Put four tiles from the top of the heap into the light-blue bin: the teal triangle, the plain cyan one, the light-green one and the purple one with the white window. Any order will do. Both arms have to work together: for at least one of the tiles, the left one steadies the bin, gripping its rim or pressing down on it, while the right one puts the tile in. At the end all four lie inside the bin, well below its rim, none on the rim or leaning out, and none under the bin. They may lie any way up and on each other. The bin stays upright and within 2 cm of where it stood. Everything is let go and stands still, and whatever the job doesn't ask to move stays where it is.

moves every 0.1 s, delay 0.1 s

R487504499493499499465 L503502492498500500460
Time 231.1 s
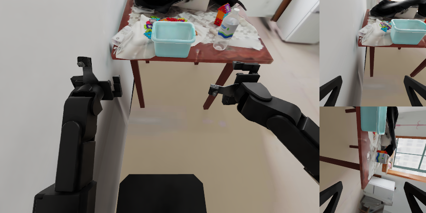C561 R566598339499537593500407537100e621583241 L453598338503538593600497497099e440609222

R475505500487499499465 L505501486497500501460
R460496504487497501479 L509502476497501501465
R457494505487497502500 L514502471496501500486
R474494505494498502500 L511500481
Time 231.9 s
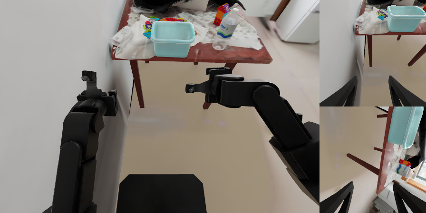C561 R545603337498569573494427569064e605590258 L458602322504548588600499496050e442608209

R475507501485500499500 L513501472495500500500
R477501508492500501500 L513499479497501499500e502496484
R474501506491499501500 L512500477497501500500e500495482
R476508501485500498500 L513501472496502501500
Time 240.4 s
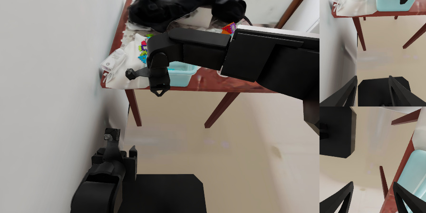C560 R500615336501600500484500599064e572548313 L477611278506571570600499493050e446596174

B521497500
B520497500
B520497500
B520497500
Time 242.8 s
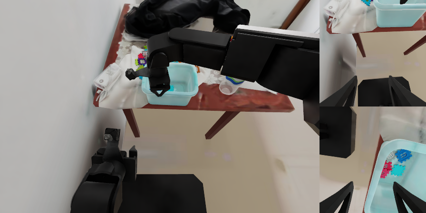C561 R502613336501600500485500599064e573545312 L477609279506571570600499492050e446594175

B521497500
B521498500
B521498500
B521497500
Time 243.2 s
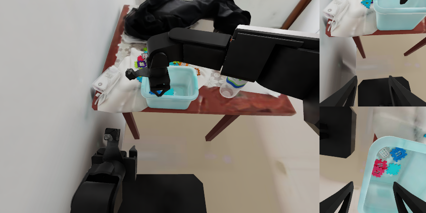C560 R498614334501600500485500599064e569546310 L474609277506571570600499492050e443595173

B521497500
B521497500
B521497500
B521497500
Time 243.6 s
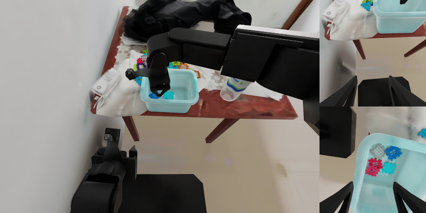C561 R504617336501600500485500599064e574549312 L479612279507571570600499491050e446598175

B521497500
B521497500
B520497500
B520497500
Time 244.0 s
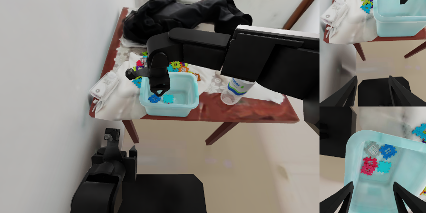C560 R498613334501600500484500599064e569545311 L474608276506571570600499493050e444594172

B520497500
B521497500
B521497500
B521497500
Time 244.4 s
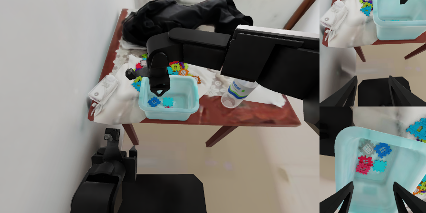C561 R498615332501600500484500599064e569547309 L474610274506571570600499493050e444596170

B521497500
B521497500
B521497500
B521497500
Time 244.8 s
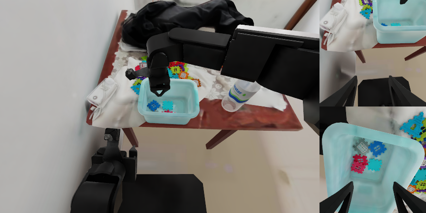C561 R501613334501600500484500599064e572545311 L477609277506571570600499492050e445594173

B521497500
B521497500
B521497500
B521497500
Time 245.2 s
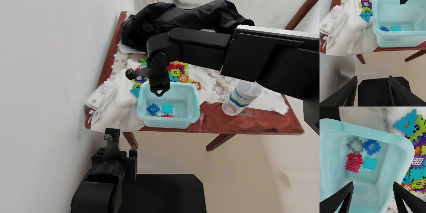C560 R502613334501600500485500599064e573545311 L477608277506571570600499492050e446593174

B521497500
B521497500
B521497500
B520497500
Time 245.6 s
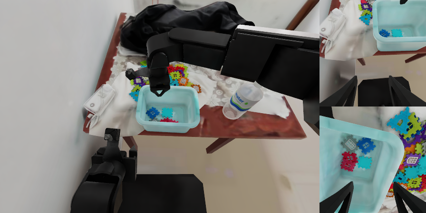C561 R499612334501600500484500599064e570545311 L475608277505571570600499493050e445593173

B520497500
B520497500
B521497500
B521497500
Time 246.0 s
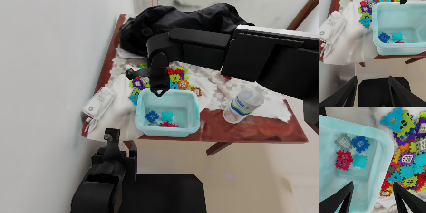C560 R499614334501600500485500599064e570546311 L475609277506571570600499492050e444595173

B521497500
B521497500
B521497500
B521497500
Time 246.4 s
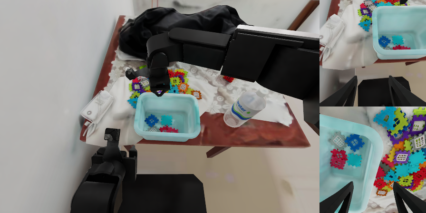C560 R500613334501600500485500599064e571545311 L476609277506571570600499492050e444594174

B521497500
B521497500
B521497500
B521497500
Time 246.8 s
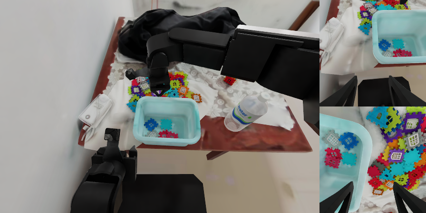C560 R500614335501600500485500599064e571546311 L476609278506571570600499492050e444594174

B521497500
B521497500
B521497500
B520497500
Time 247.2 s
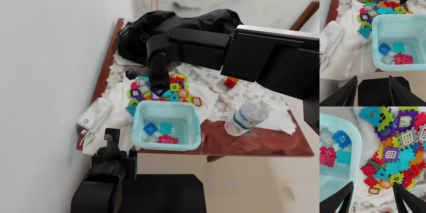C560 R501614336501600500484500599064e572546313 L477609279506571570600499492050e446595175

B520497500
B520497500
B521497500
B521497500
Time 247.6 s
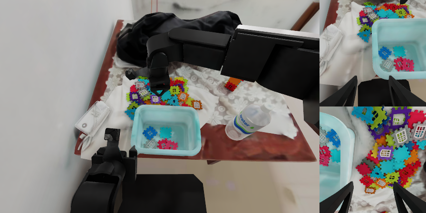C561 R499616331501600500484500599064e570548308 L476611274505571570600499493050e445597170

B521497500
B521497500
B521497500
B521497500
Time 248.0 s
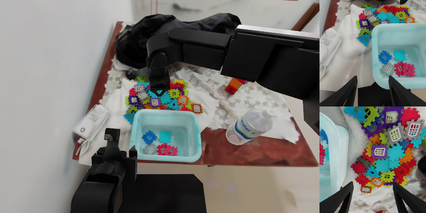C560 R501610336501600500485500599064e571542313 L476605279506571570600499492050e444591176

B516498500
B511498500
B506499500
hold
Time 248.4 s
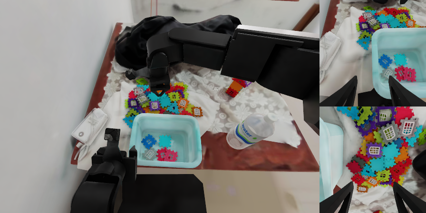C560 R496610336501600500485500599064e567542313 L472605279506571570600499492050e440590176

hold
hold
R497511500498502500500 L502508504499499500500
R493521500497504500500 L504516508
R491533499497507500500 L506524512499498501500
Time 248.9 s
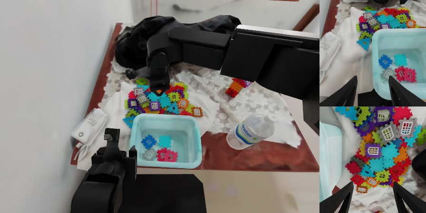C560 R495610337500600500487500599064e566542312 L472606280506571570600499492050e440591176

R491541493496507499500e479512499 L506527515499497501500
R497532492496504498500e484504500 L506519511e503509514
R501525496498501497500 L504516510e497508515
R498522499 L506514512
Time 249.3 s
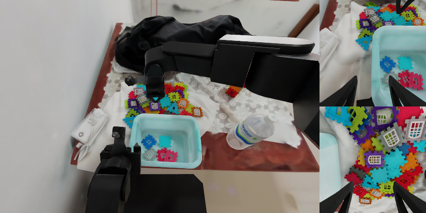C560 R493622336500600496494504600064e560545312 L473613284503571570600500496050e442593179

R498522498 L503515510
R499523494 L502514509
R501521494 L501512508
R501518495 L500510508
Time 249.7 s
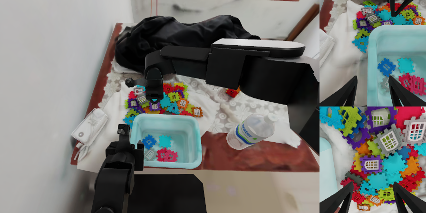C560 R492627338499600496496504600064e557547312 L474617287504571570600500495050e441595183

R500516495 L500508507e494505511
R499512494 L499506506e493504510
R499512494 L500506506
R499513495 L503507504
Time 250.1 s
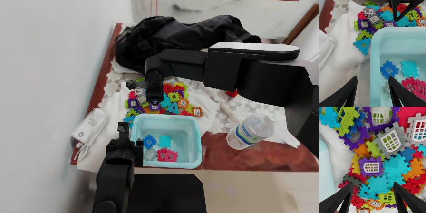C560 R492630338499600496496504600064e556548311 L473619289502571571600501496050e440596186

R500515494 L503508505
R500514493 L502507506
R500511494 L501505505
R499508495 L501504502
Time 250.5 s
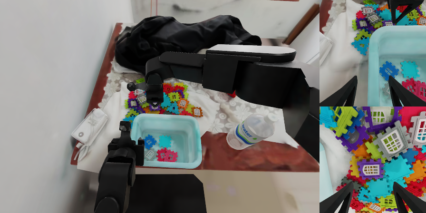C560 R492633338499600496496504600064e555549311 L474620290503571570600501495050e440597187

R499506495 L500503502
R499506494 L500503502
R499506494 L500503502
R499506494 L501503502
R499506494 L500503502
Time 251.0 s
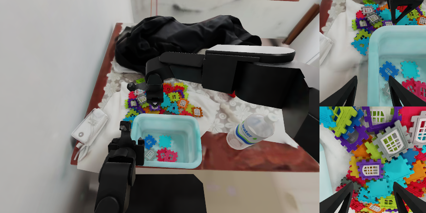C560 R492633338499600496496504600064e555549311 L474621290503571570600501495050e440597187

R499506494 L500502502
R499505495
R499503497
hold
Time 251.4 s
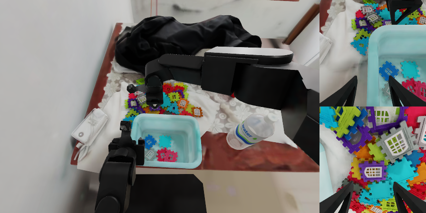C560 R492635336500600496495504600064e554550311 L474621290503571570600501495050e440597187

hold
hold
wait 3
R500504500 L500500500500500500495
R500508499 L500500500500500500495
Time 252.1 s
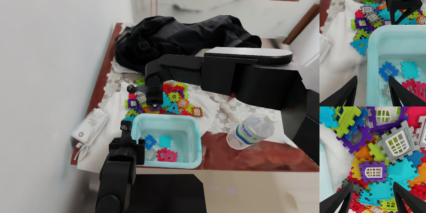C560 R492635336500600496495504600064e554550311 L474621291503571570600500495049e440597188

R500511498500499500500 L500500500500500500492
R500511498 L500500500500500500492
R501509500 L500500500500500500492
R501508501 L500500500500500500492
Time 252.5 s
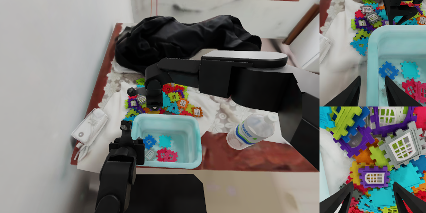C560 R492639336500600496494504600064e553552310 L474621291503571570600500495037e440597188

R501508501 L500500500500500500492
R501507500 L500500500500500500492
R501506500 L500500500500500500492e494500503
R501506500 L500500500500500500492e494501503
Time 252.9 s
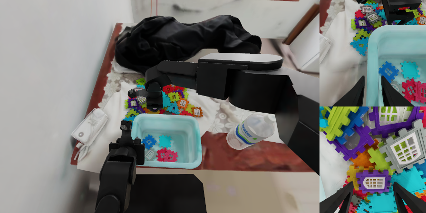C560 R492642336500600496494504600064e551553310 L474621291503571570600500496025e439597188

R501504500 L502499500500501500492
R500501500 L502500499500501499492
L502499499500501499493
L500500499500500500495
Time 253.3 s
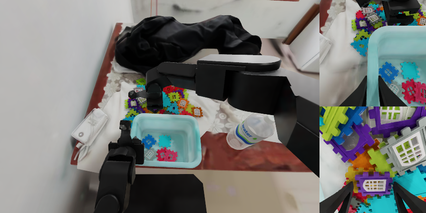C560 R492643336500600496494504600064e550554309 L474621291504571570600500495016e438598189

L500499499500500501495
L501499499500500501506
R500499501500500500495
R500499501500500500495
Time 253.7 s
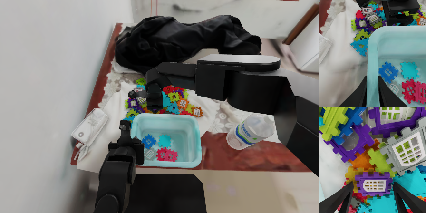C560 R492643336500600496494504600063e550554309 L474621291504571570600500495016e438598189

R500499501500500500492
R500499500500500500492
R500499501500500500492
R499499500500500500492
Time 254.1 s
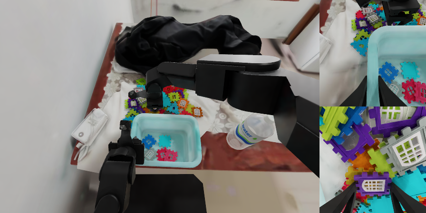C560 R492643336500600496494504600053e550554309 L474621291503571570600500495016e438598189

R500499501500500500495
R499499500500500501495
R500499501500501500506
hold
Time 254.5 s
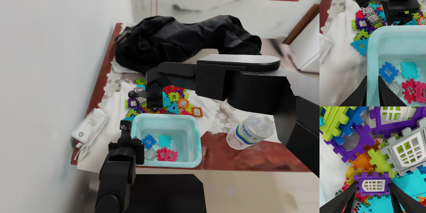C560 R492643336500600496494504600052e551554309 L474621291503571570600500495016e438598189

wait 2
R501493498
R502487496
R501477494
R506471496
R509460500
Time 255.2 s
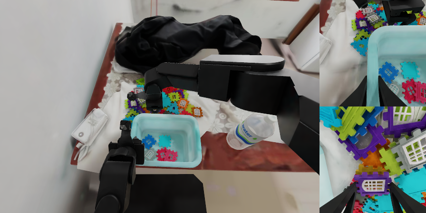C560 R493640332502600494494506600052e554553309 L474621291503571570600500495016e438598189

R507453500501499503500
R502467501501499503500
R499484502501499503500
R500494501
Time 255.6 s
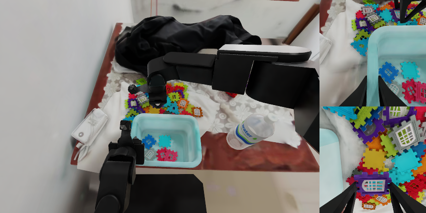C560 R495628332501600495493505600052e562548311 L474621291503571570600500495016e438598189

R501496501
R501496501
R501496502
R501496502
R501496502
R501496502
R501496502
R501496502
R502496502
R501497502
R500498502
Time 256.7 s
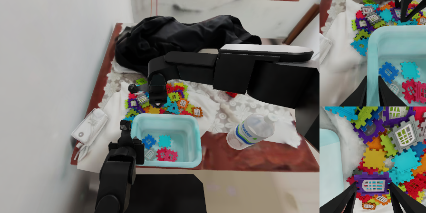C560 R495627332500600495493505600052e563548311 L474621291503571570600500495016e438598189

R500498501
R500498501
R500498501
R500499501
R500499502
hold
R500499502
hold
R500499502
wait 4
R500485498501501500500
R501471496
R505459482501500501500
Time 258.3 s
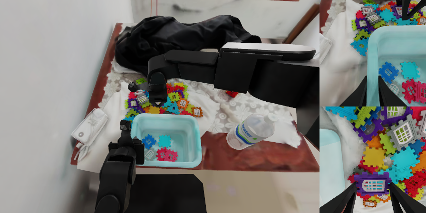C560 R496624332501600495495505600052e564547311 L474621291503571570600500495016e438598189

R509458470502501501500
R511475458e528481500
R510490456500497502500e520483500
R516497459501497498500
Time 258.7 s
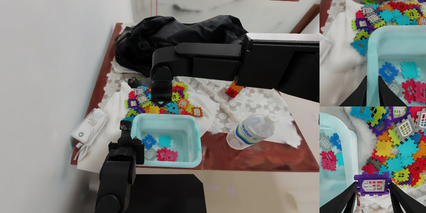C560 R499611323498600497500503600052e574542311 L474621291503571570600500495016e438598189

R511501469
R511503467e509492499
R513507463500500499500e508492499
R520503457500498498500
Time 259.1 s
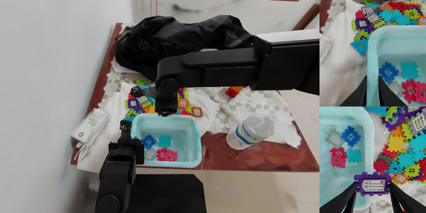C560 R503610312499600498502502600052e579538310 L474621291503571570600500495016e438598189

R512500470
R512503469
R514506466500500499500e504497499
R517509454e504499499
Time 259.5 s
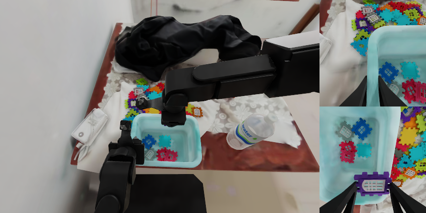C560 R507609302498600500503500600052e583537309 L474621291503571570600500495016e438598189

R513506466499497498500
R507515483
R505531490501501500500e495514498
R509542486499502498500e494523496
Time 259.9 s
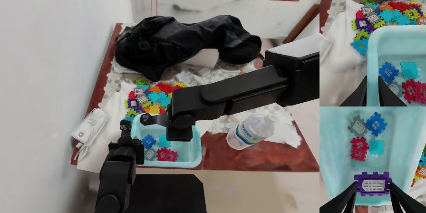C560 R510613292497600500503500600052e583538309 L474621291503571570600500495016e438598189

R508530488498500497500
R504530492
R501535497
R503541495
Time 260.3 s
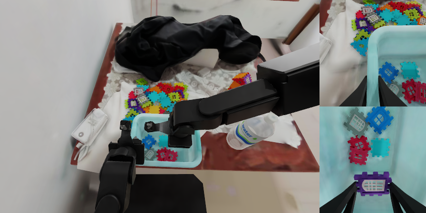C560 R512623291498600500505501600052e582543308 L474621291503571570600500495016e438598189

R502537492
R501529495e499527489
R501524496e501525488
R499521494
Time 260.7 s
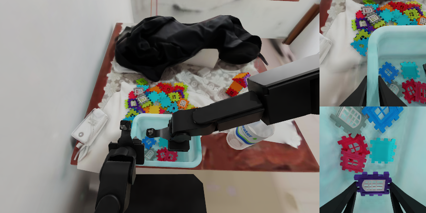C560 R513635290500600499504501600052e581550306 L474621291503571570600500495016e438598189

R500514498
R501511499
R500512495
R500513494e501515492
